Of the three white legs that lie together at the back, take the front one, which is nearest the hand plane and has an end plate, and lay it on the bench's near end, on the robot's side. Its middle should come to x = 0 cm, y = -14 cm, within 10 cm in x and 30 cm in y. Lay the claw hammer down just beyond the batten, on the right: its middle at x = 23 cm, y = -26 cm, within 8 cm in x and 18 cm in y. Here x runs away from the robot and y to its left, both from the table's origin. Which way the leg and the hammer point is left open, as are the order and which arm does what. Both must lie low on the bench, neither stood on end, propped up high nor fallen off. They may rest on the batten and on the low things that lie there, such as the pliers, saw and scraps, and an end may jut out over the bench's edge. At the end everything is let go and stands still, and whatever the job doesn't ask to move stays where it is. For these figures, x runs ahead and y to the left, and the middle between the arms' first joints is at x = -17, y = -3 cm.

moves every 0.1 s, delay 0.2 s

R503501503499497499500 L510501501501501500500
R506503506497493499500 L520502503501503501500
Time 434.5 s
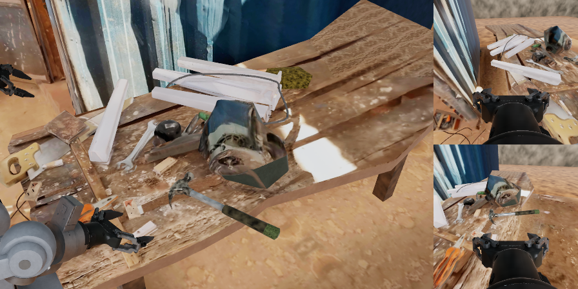C543 R450716418553557562576500435102e326677339 L347717555575560528536499407102e228667470

R510504509496490498495e535494474 L530502504501505501500e499509544
R511505510496489498495e540492472 L533503506502505501500e500508552
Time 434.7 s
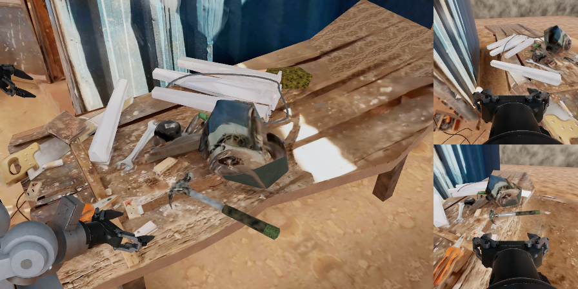C543 R450716419552558563578499437102e328677338 L350717555575560528535500406102e228668472

R510507510495488499493 L534505505502505501500
R511506510495488499500 L535505505502505501500
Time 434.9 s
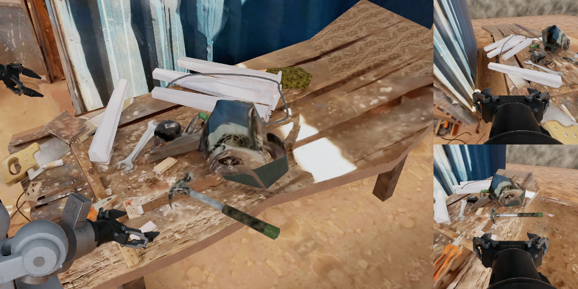C543 R453717421547559566583495445099e337676332 L358718557576560526531502405102e228671483

R512505510496488498495 L535504505502505501500e511507553
R512506510496489497500 L535504506502505501500e511501556
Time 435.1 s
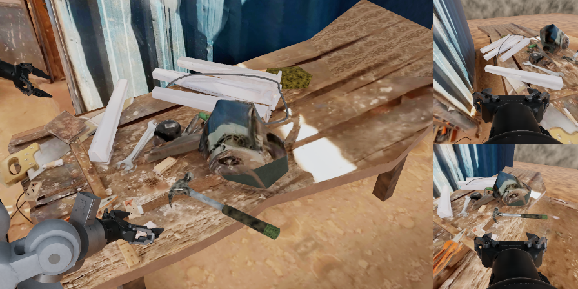C543 R455718424541561568588493453096e345675328 L365718557576560524527503404102e230673493

R512506510495489498495e544486483 L534505505502505502500
R512505511495488498500e547482483 L534505506501505501500
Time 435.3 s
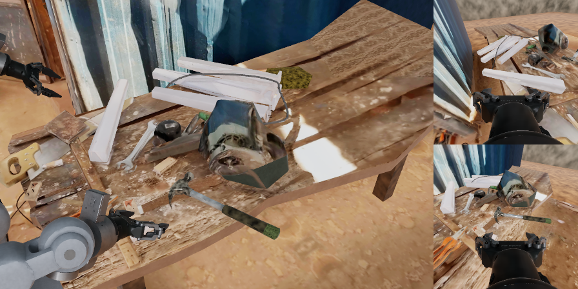C543 R457719426537562569591490460093e353673325 L373719558577560522524505403102e233675503

R512506510495488498495 L535504506501505501495e520498551
R511507510495488498500 L534506507502505501495e521491554
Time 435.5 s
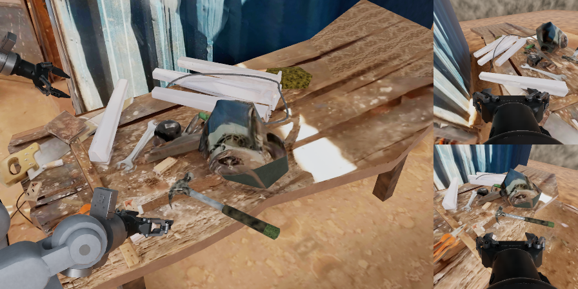C543 R459719428532564570594487469091e362671322 L380720559577561519520506402102e237676513

R512506510495488498495 L533505506503505502500
R513505509495489498500 L533506506502505502500
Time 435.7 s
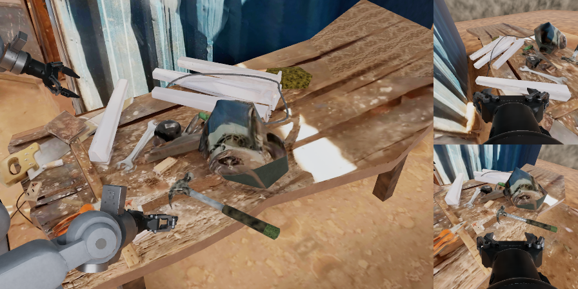C543 R461721430527566570596485477088e371668321 L387720560577561517516507402098e241676523

R513505509496489498495 L535504507502505501500e529494541
R513506509496488498500e543480500 L534505507502504501500e529490541
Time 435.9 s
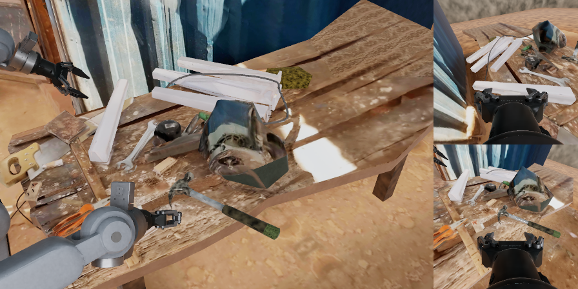C543 R463722433522568570597483486086e379666320 L394721561577562515512509401098e247675532

R513506509495489498494e544477501 L533505508502504502500
R513506509494489498500 L534505507502505501500
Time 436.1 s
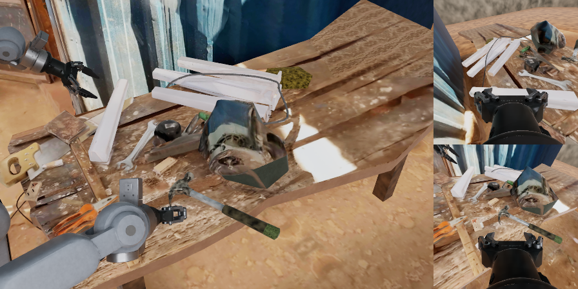C543 R465722435517569570598481494083e387662320 L401722562577562514509510401098e253675539

R512505510495488498495 L534505508502505501500e534500525
R513505509495488498500 L534506507501505502500e535497525
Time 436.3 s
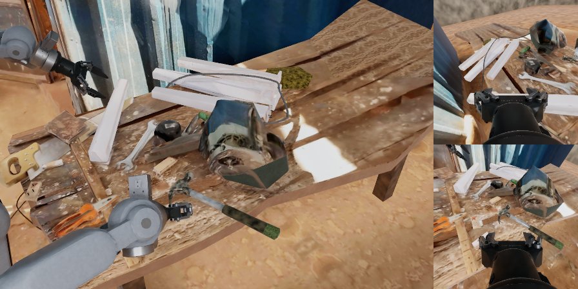C543 R467724437513571569598480503080e396658321 L408722563577562512505512401098e260675544

R513505508495489498495 L534504509502504501500
R513505509495489498500 L535505509502504501500
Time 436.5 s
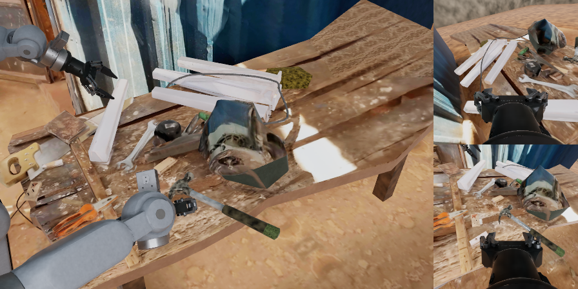C543 R469724439509573568597479510078e402655322 L413723563577563509502512401098e265676548

R514505509496489498494 L534507506502505502495e536499516
R515503511496489497500 L534504509502504502495e536494518
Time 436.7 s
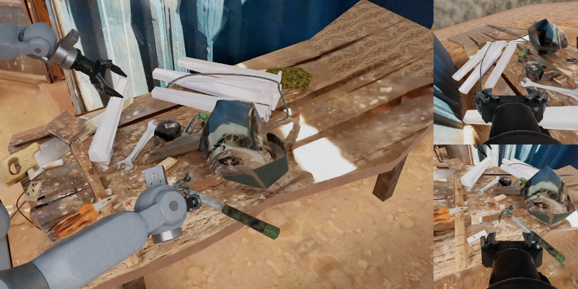C543 R471726441503576565595478521075e410653326 L422724564577563507498514401098e274676552

R515503512496489497495 L534504509502504501495
R514502513497489498500 L535505508502505501500
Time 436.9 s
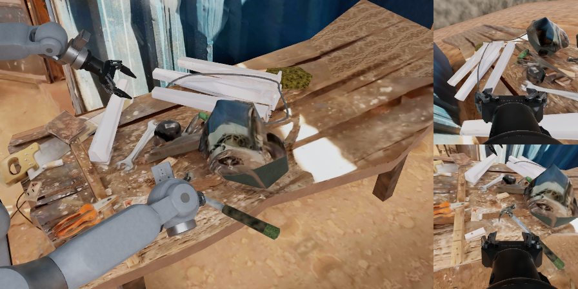C543 R473727442499578562593477530072e414656330 L429725566577564506494516401094e281676555

R514503513497490498495 L534506507502505501500
R514503513497490498500 L534504509502504501500e537492510
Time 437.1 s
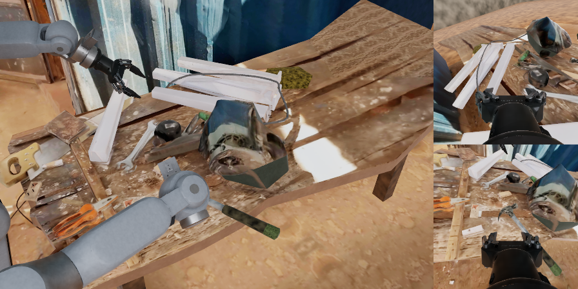C543 R475728444495580560589477539069e418661335 L436726566576564503490517402092e288676557

R513503513496489498495 L534505508501504502500e537490510
R514504512496489498500 L534504509502504502500
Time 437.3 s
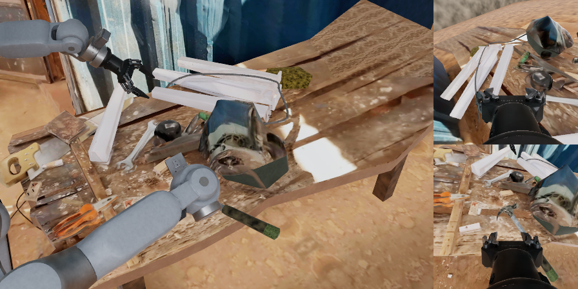C543 R478729447492582557586477546067e421664340 L443726567576565502487518403092e296676558

R513503513497489498495 L535505509502504501500
R513504512496489499500e523497526 L534506509502504501500
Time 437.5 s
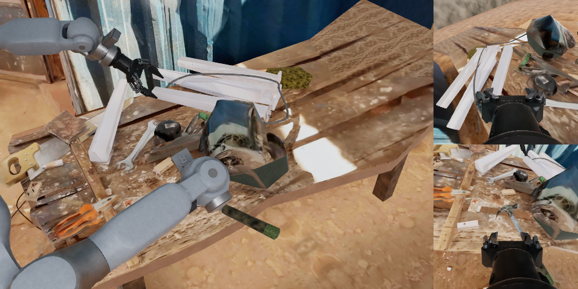C543 R480730449488584553581477554064e425667346 L450727569575566500483519403092e303674560

R513504512496489499495e524492526 L533506510502504502500
R514504511496489498500 L534505510502504502500e540487501
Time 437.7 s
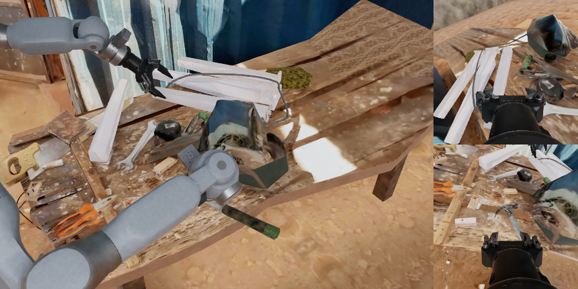C543 R482731451485585550576478561062e429667351 L458728569575566498479520404092e311673560

R513505511495489498495 L534505510502504501495e540486499
R511504511496490498500 L531505510502504501495
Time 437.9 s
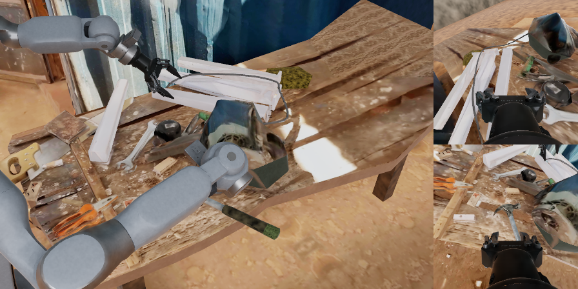C543 R485732453482587546570479568059e434666357 L465728570574567496476521405092e319671560

R508501508498494499500e515486513 L518505509
R507502505498495499494e514482509 L515504508501501501500
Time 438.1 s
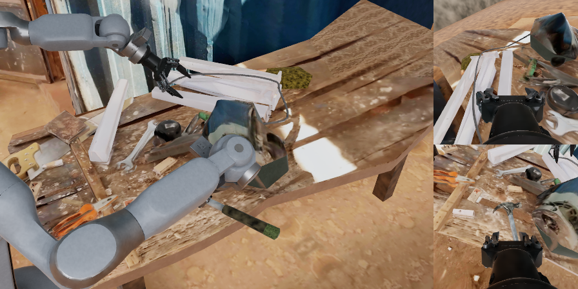C543 R486733454480588542566480573058e436666361 L470729571574567495473522406090e325670560

R508503501497494498495 L515504507501502501500
R507502503497495499500 L517502503
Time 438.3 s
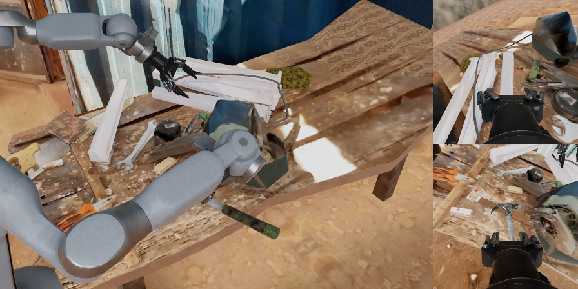C543 R487733456479589541563480576056e439664364 L474729572574567494472523407088e330668559

R504502505498496500500 L513502506501501501500
R505501504499497500500e510485507 L510503505
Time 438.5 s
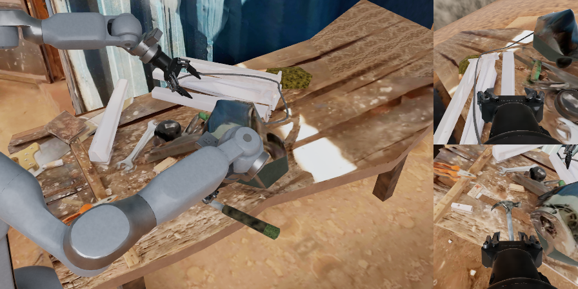C543 R489733457478590537558482579052e441663367 L478730573573568493470523408088e335667557

R504502502499497499500e510482503 L508501504500501501500
R505501498498498499500 L506501504
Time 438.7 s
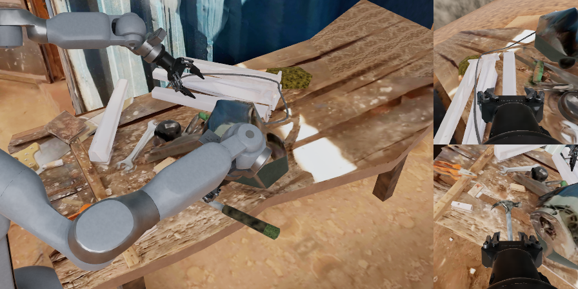C543 R489734459477590537556482580052e443661368 L480730573573568493469524408088e338666556

R503501500499498500500 L506501504501501500500
R502501502499498500500 L506501503
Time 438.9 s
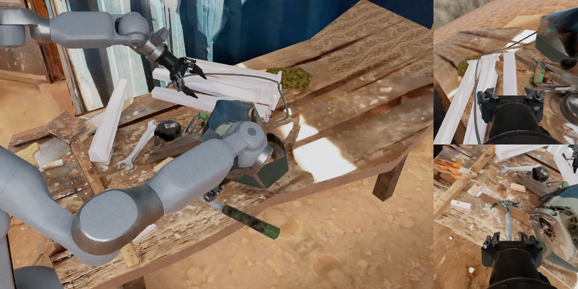C543 R490734458477591535555482582052e444658369 L482731574572569492468523408088e341665556

R502501503e506487504 L506501502
R502500502499498499500e507484502 L505500502
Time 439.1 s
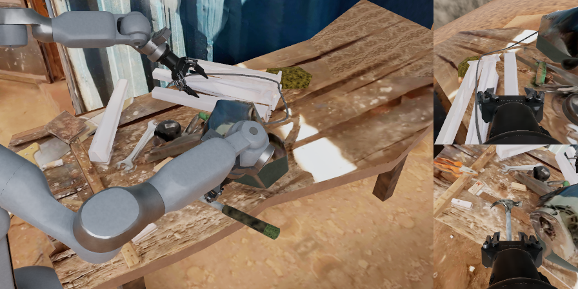C543 R490734458477591534554483583052e445657370 L483731574572569492467524409088e342665555

R503500497 L503500502
R502500498
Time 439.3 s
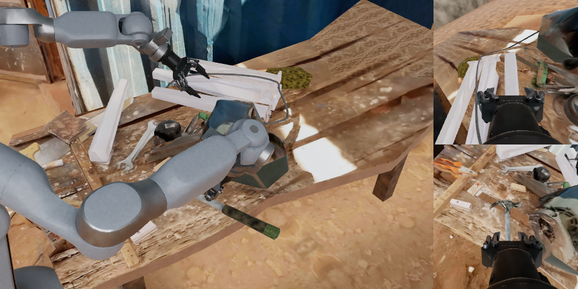C543 R490734459476591533552483583052e446655371 L484731574572569492467524409088e344664554

hold
hold
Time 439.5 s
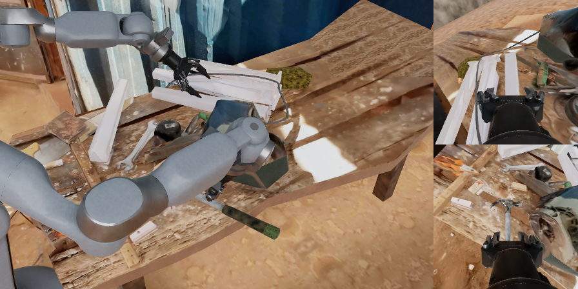C543 R491734459477592533552483584052e446654371 L484731574572569492467524409088e344664554

hold
hold
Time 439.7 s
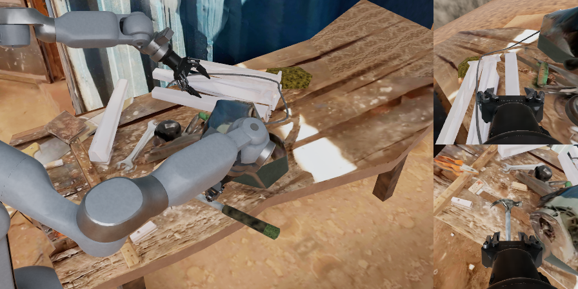C543 R491734459477592533552483584052e446654371 L484731574572569492467524409088e345664554

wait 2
R500506501500500500493 L508506498500502500492
R499512502501500500493 L516512495501503500492
R497519503500499501495 L516522496501501501494
R494523504e502501507 L512529500
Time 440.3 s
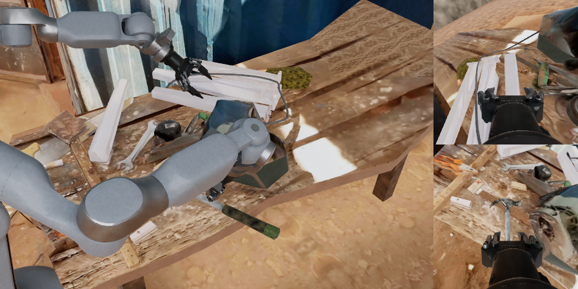C543 R491736459477591534552482583047e446655371 L488732572573568490464525410082e349663551

R493529509e502502509 L510535501
R492533510 L509537501
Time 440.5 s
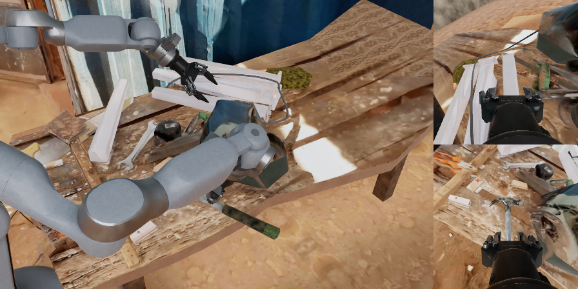C543 R491739460476591534552482584046e446655372 L491736571572568490464525410080e353663548

R493522507 L503524504
R495510502499500500460 L495512509500498502460
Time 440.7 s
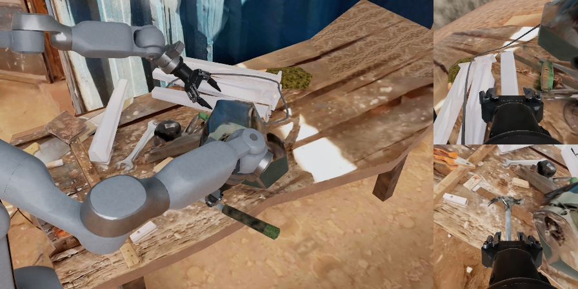C543 R490746462477591534552482584046e446656374 L495744569573568489463525411080e362663540

R500501500500500500460 L495502511500498501460
R499500500500500500466 L499500503500500500460
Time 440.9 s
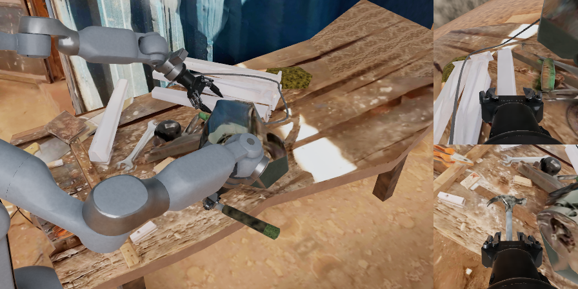C543 R489748463476591533552483584035e446657375 L494747571572569490464525410070e365662537

R499500501500500500483 L501500500500500500460
R499500501500500500482 L500500500500500500460
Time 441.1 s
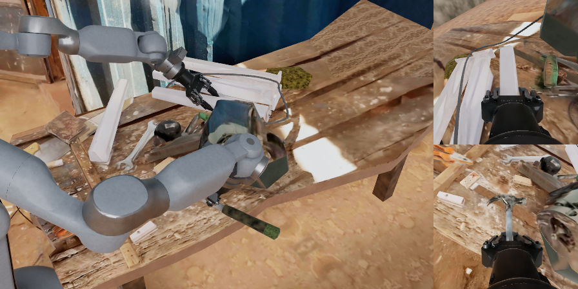C543 R488748463476591533552483584019e446657375 L494747571572569490464524410054e366662537

R499500501500500500482 L500500500500500500460
R497493498 L496489499
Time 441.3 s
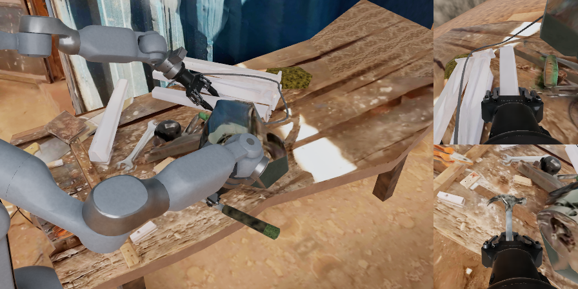C543 R488748463476591533552483584019e446657375 L494747571572569490464524410054e366661537

R495486496 L492479498
R493476494 L490462494
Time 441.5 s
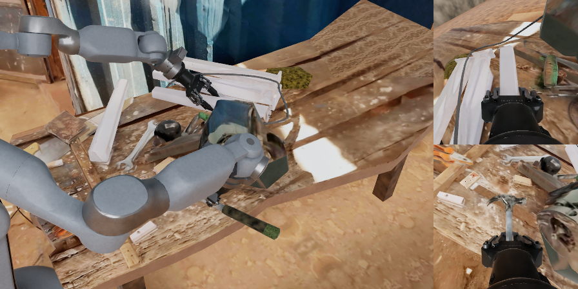C543 R488748462476591533552484584019e446657374 L492747572571570491465524410054e362663540

R493467495 L495450485499502497490
R495467497e500481483 L497452483499503496490
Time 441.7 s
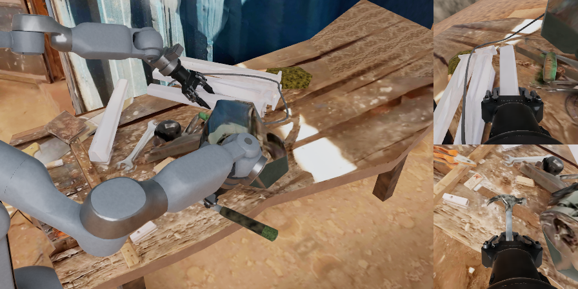C543 R486746459476592531552485584019e446656371 L488742574570571492466524409054e354664547

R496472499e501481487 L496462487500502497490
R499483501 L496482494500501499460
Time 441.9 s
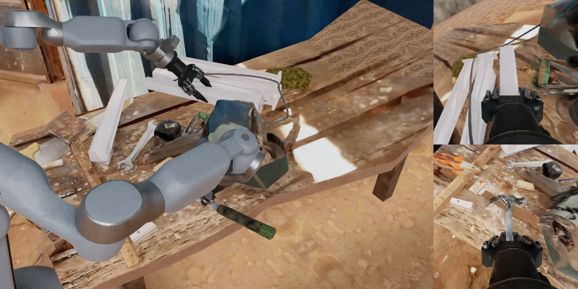C543 R484740458476591532553484584019e445653368 L487732571572569490465524410048e348664552

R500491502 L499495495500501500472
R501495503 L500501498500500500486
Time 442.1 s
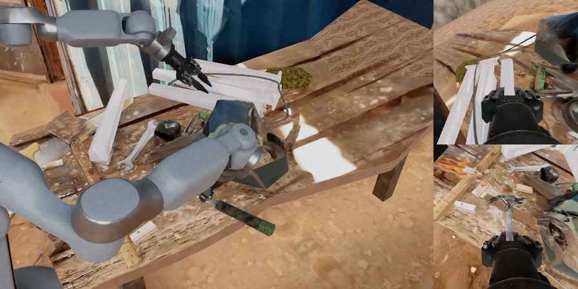C543 R484737457476592532552484584019e446650366 L486727570572569491465525410014e345663554

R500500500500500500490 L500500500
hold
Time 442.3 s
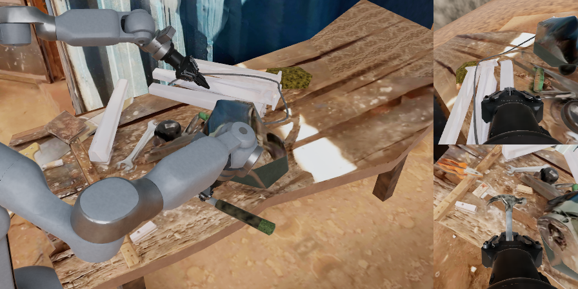C543 R484737457476592532552484584019e446650366 L486727569572569490464525410000e345663554

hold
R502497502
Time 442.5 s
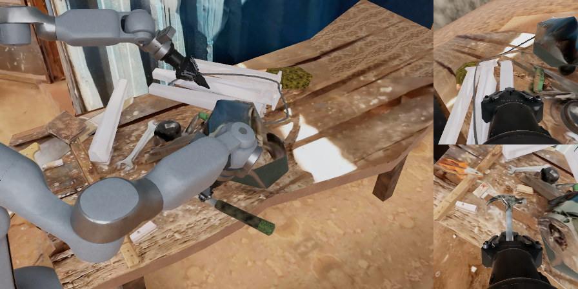C543 R483738457476592532552485584019e446650366 L486727569572568490464525410000e345663554

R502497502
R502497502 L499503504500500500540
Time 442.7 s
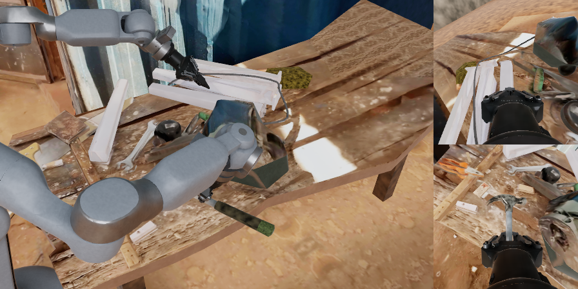C543 R483738457476592532552485584019e445650366 L486727569572568491464525410000e345663554

R501497502 L499506507500501500540
R501497502 L499508508500501500540
R501498501 L499508508500500501540
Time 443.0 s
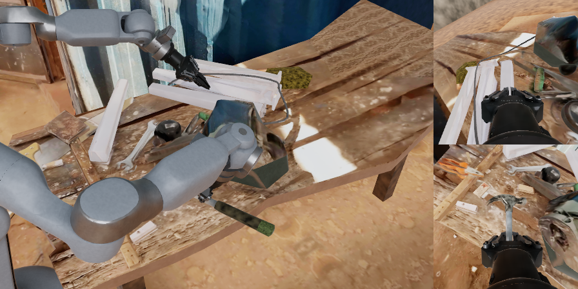C543 R484737457476592532552485584019e446650366 L486728571572568490464525410026e345663554

L499508508500500501540
L500507508500501500529
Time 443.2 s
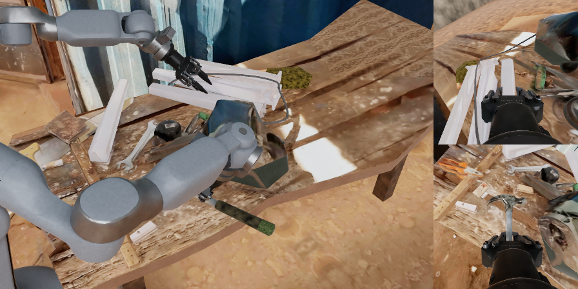C543 R484737457476592532552484584019e446650366 L486730572572569490464525410050e346663554

L499508509500501500514
L498508510
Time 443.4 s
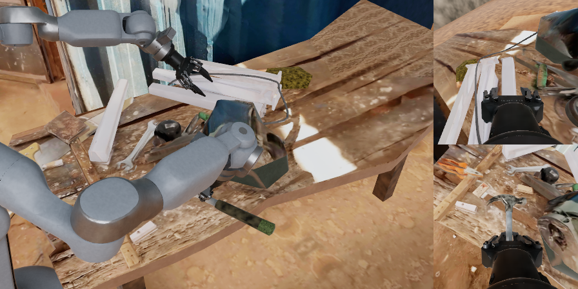C543 R484737457476592532552484584019e446650366 L486731574572568489463525410076e347663553

L499508508
L500509507
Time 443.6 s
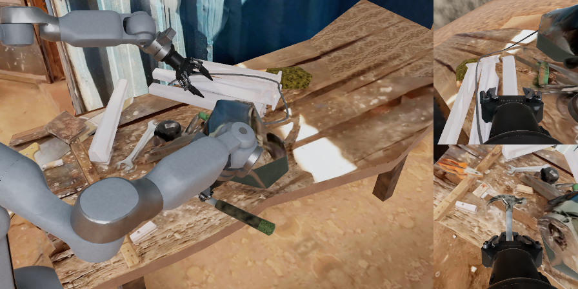C543 R484737457476592532552484584019e446650366 L486732576572568489463525410079e348662552

L504517503
L507524501
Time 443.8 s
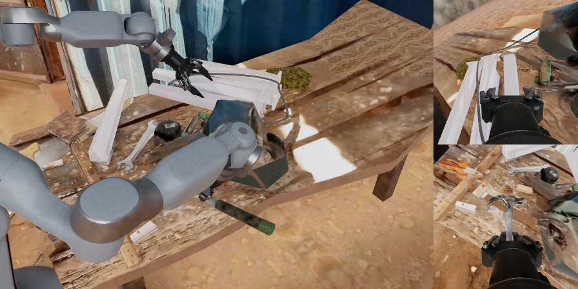C543 R484737457476592532552484584019e446650366 L486734577572568489463525410079e349662552

L509532497
L509535499
